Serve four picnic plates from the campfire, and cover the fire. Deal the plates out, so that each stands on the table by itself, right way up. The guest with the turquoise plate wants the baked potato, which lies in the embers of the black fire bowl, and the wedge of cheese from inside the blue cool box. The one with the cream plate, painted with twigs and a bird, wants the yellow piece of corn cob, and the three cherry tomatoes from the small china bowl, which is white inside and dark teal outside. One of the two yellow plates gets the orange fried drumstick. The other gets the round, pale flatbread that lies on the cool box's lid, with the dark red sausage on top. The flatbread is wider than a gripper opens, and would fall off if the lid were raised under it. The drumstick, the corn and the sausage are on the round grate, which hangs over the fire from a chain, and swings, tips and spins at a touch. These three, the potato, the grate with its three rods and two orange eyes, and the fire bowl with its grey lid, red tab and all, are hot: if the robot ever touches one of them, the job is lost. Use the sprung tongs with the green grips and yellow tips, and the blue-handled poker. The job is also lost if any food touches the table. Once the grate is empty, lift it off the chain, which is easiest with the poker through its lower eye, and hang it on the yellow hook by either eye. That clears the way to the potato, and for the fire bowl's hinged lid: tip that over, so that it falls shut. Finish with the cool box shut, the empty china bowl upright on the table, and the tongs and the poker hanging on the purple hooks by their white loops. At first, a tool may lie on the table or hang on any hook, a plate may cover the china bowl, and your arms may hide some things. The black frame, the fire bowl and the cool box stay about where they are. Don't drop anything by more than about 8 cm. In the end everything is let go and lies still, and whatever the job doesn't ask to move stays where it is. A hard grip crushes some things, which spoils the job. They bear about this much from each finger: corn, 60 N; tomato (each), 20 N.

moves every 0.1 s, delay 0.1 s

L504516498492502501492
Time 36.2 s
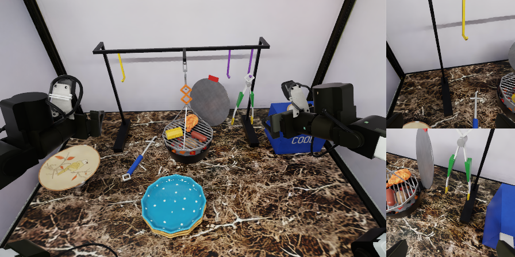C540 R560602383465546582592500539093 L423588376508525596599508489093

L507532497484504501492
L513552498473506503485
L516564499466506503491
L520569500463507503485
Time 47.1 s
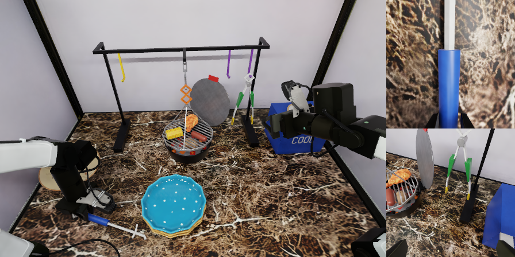C540 R560602383465546582592500539093 L415658336507599485474487404034

L496512481491502503500
L496509480490501503500
L496504483492501502500
L497492488494501501500
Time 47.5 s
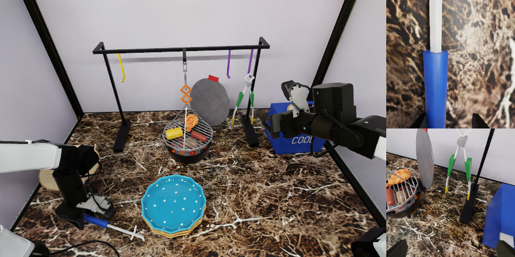C540 R560602383465546582592500539093 L414661332504598479473481406046

L497484488494501501500
L497474491495501501500
L498466497497501500500
L500465506501500499500
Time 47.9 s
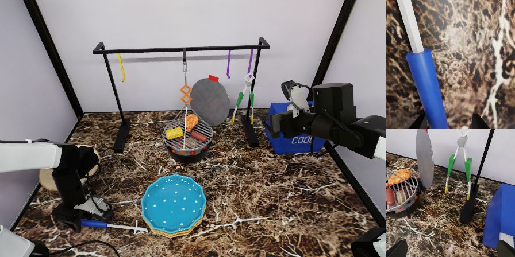C540 R560602383465546582592500539093 L413659330502597475473476407046

L501469509503500499500
L500479505
L499486502
L499490499
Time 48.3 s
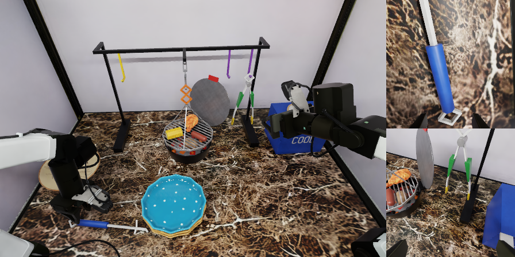C540 R560602383465546582592500539093 L414652333503597477472479406046

L499491500
L499492501
L500492501
L500493501
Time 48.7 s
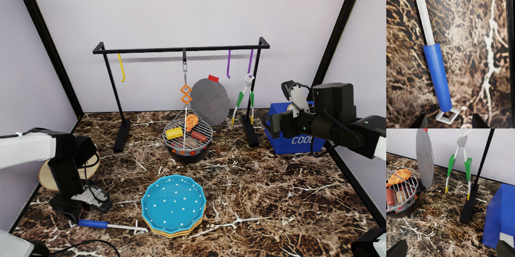C540 R560602383465546582592500539093 L414652332503597477472478407046

L500495501
L499497500
hold
hold
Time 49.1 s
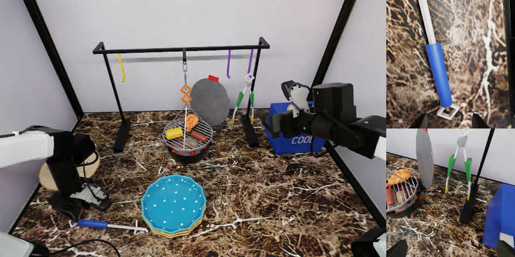C540 R560602383465546582592500539093 L414650332503597477472479406046

hold
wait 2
L495500504504494507500
L490499507508489515500
L487495511515484523500
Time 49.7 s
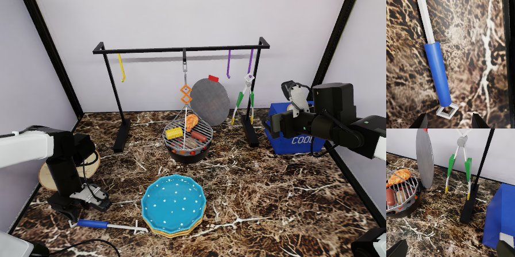C540 R560602383465546582592500539093 L413650333501598478473479406046

L487492515522481529500
L489489518530480530500
L489487521536478530500
L489486521542477525494
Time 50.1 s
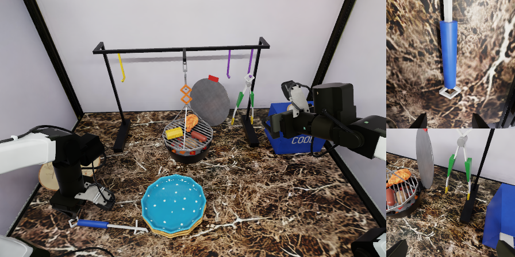C540 R560602383465546582592500539093 L412647335480598494488492401046

L488487520545477521494
L488487518548478514494
L490485520550479509500
L492484520552481503500
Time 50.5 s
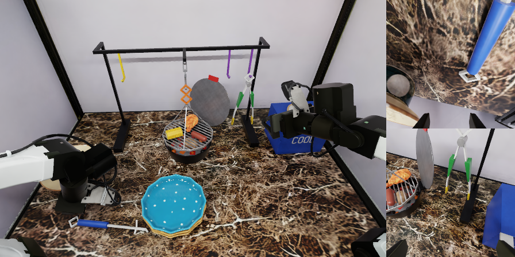C540 R560602383465546582592500539093 L410643338460588524501527404040

L494483521554483499500
L495484519553486494500
L496483518553488490500
L500484517548493488495
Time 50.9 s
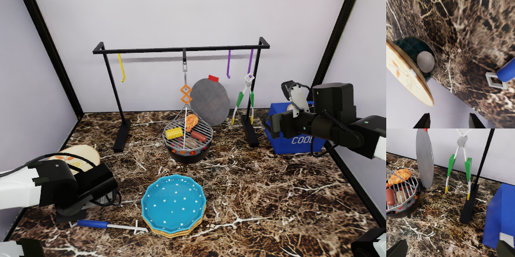C540 R560602383465546582592500539093 L408640340454571554510564424040

L504486517543497487495
L505492520533500489500
L504497523526501491500
L495502523517498495500
